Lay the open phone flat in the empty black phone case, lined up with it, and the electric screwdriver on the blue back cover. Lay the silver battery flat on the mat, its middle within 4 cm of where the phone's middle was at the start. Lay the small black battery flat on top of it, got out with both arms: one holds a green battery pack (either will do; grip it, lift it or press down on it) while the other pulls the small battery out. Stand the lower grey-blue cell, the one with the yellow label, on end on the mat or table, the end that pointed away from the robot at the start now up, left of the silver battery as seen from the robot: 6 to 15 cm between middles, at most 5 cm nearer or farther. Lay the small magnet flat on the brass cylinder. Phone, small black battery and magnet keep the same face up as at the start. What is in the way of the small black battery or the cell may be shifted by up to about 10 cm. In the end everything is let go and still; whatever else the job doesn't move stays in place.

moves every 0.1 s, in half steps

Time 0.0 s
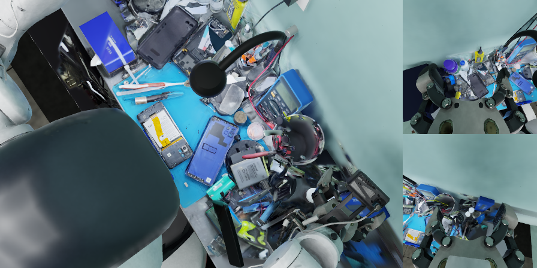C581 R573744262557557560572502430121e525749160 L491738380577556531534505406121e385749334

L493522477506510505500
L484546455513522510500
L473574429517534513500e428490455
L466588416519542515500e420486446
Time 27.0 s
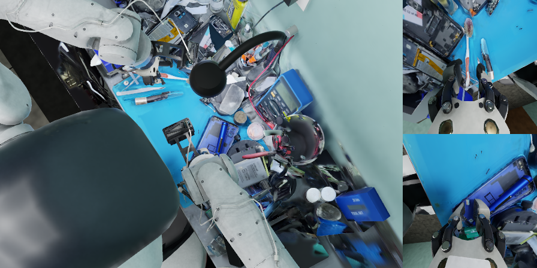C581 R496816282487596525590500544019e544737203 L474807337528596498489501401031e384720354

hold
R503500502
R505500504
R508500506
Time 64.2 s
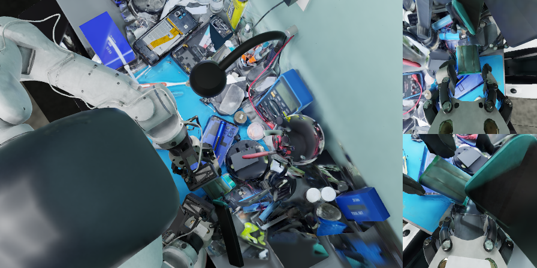C581 R510815257552548571585482450065e485752141 L503803271550569447416523450057e399753335

R509506504e484506505
R506510499
R505510496498502499495
R504510495498502499495
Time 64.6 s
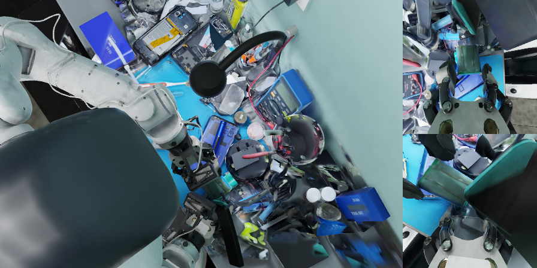C581 R511816258552546572585482450064e483753142 L503803271550569447416523450057e399753335

R504510495497502500494
R502510494497502500494
R502510494496502502494
R499510494496500502494
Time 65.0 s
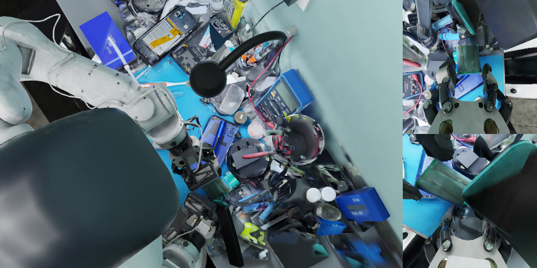C581 R511815257553546571584481450059e483753142 L503803271550569447416523450057e399753335

R499510494498500503494
R498510496498500503494
R498510496498500503494
R496512495496500502495
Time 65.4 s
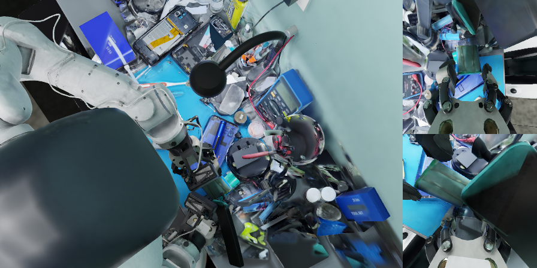C581 R512815257553546571584481450055e483753142 L503803271550569447416523450057e399753335

R496512495496500502495
R498512496498500503507
R498512496
R496512495
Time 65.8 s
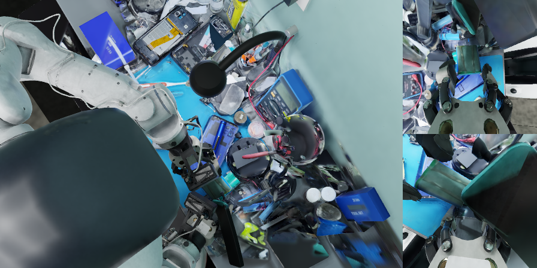C581 R512815258553546571584481450055e483753142 L503803271550569447416523450057e399753335

R498512493
R498512493
R496512495
R496512495
R498512493
R498512493
R496512495
R496512495
R496512495
R491512486
R484514478496502502500
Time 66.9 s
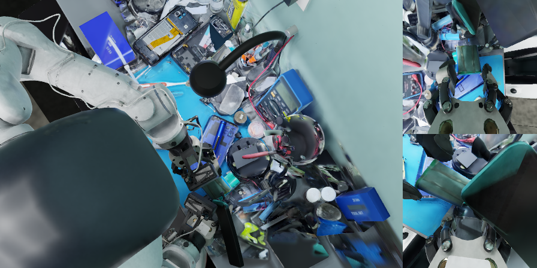C581 R511815257553546571584482449054e483752141 L503803271550569447416523450057e399753335

R478514473
R475514473
R473516472496498502500
R471516473496496502500e488482483
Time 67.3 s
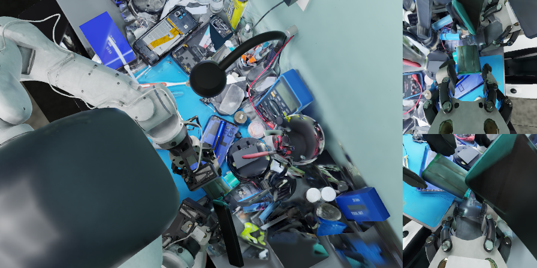C581 R509815254554545571584481449054e482750140 L503803271550569447416523450057e399753335

R471516473495492504507e492480481
R471516473496490505500
R471516473495486504500
R471516473495484504500
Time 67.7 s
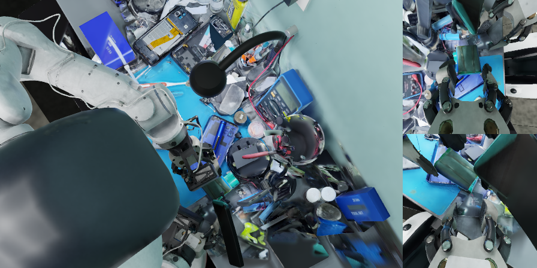C581 R505815251549545575587481455053e482747136 L503803271550569447416523450057e399753335

R473516472495482504500
R473516472495482504500
R474516475493480502500
R475516476493480502500
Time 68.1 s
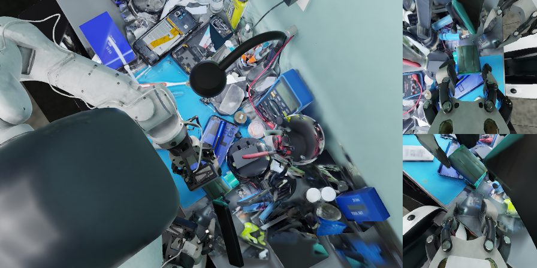C581 R500815248537545582593481469052e488741133 L503803271550569447416523450057e399753335

R478516476495480504500
R478514476495480504500
R478514476493480502500
R477514477493480502500
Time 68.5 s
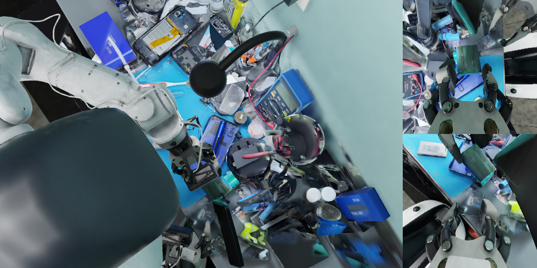C581 R497815246526545585596481481051e494737131 L503803271550569447416523450057e399753335

R486514482494488501500
R495514486494496501500
R497514488
R499514489
R497514490
R497514490
R497514490
R497514490
R495514486496496502500
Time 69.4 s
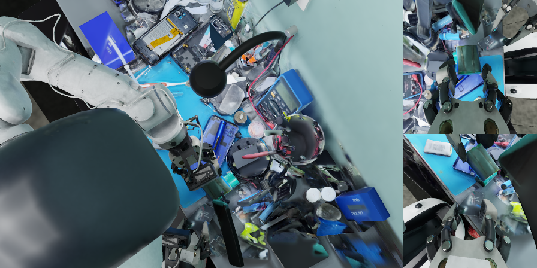C581 R495815245521545587597481486051e496736131 L503803271550569447416523450057e399753335

R492512484496492502500
R494508485494492501500
R497506490494494501500
R499504494497498500516
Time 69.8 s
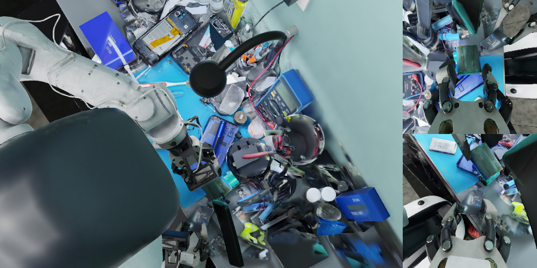C581 R494815243517547587598481491054e498734131 L503803271550569447416523450057e399753335

R501504496497500500516
R500502497499500502511
hold
hold
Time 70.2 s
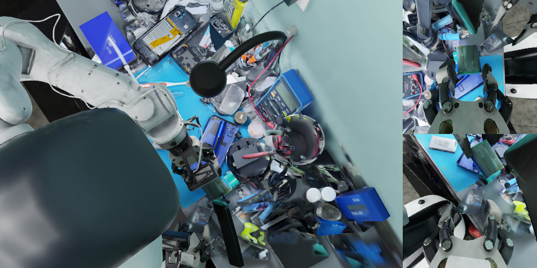C581 R494816243516548586598482491067e498734130 L503803271550569447416523450057e399753335

hold
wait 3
R502492504496504502500
R504484505492506504500
R501488506484512508500
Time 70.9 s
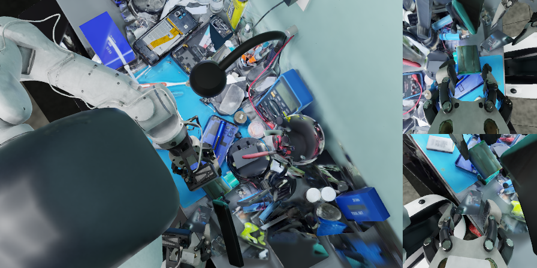C581 R495814243519552583598483489067e498734130 L503803271550569447416523450057e399753335

R500500500476518512500
R498500503473522515500
R498500506472524517500
R501496508473524515500
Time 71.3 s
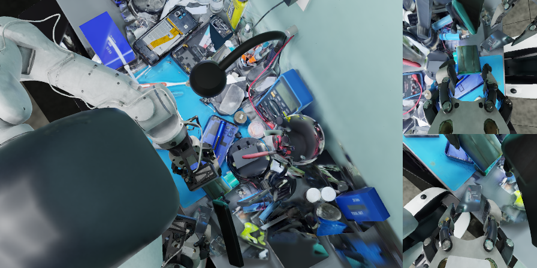C581 R495816242524571566597489476067e495738132 L503803271550569447416523450057e399753335

R501496508473524515500
R501498508473524515496
R503498510473522515500
R504498511476520515500
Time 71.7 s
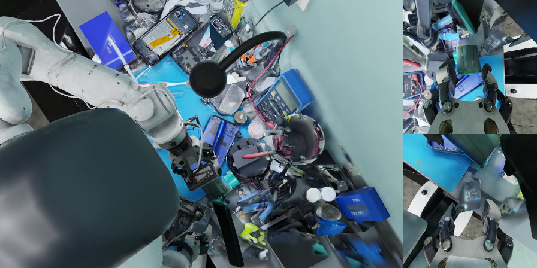C581 R495816242524586545593493463064e488748138 L503803271550569447416523450057e399753335

R504496511479520511500
R503496510489512504500
R501496511
hold
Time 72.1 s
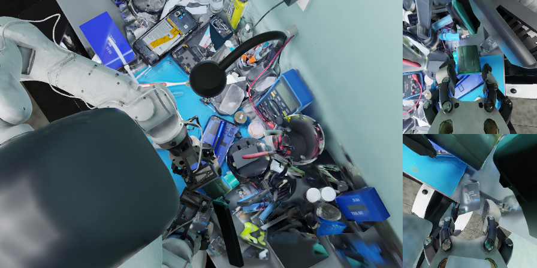C581 R495816243524590537590493457063e485754143 L503803271550569447416523450057e399753335

hold
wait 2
R497506500500496500500
R497510500500492500500
R498512499500492500500
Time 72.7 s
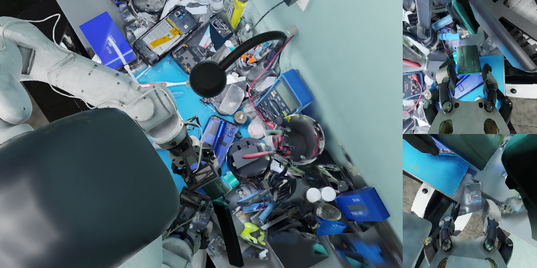C581 R495817244523590538591494460063e485754143 L503803271550569447416523450057e399753335

R501510498
R501508498
R501506498
R501506498
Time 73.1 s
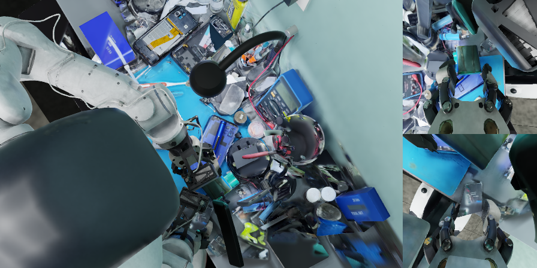C581 R495818244523589538592493461063e486753143 L503803271550569447416523450057e399753335

R501508498
R500500500
R500500500
hold
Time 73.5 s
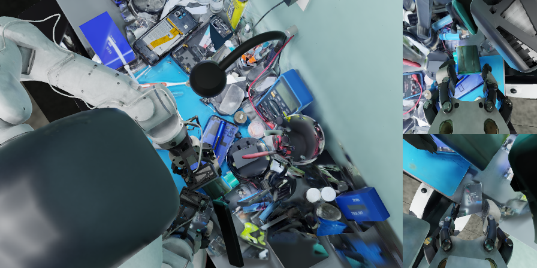C581 R495818244523589538592493461063e486754143 L503803271550569447416523450057e399753335

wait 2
R500502497
R496504495502498501500
R496504495502498501494
R498504493499500502494
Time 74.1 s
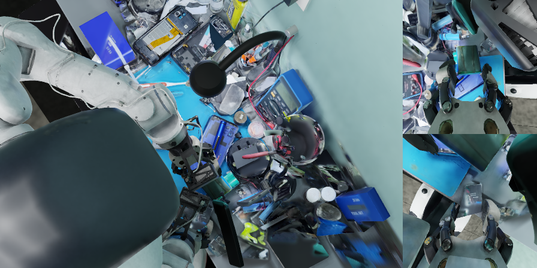C581 R495818244523589540592494461062e486753142 L503803271550569447416523450057e399753335

R498504493497500500489
R496504495497500500489
R496504495499500502489
R499506494499500502489
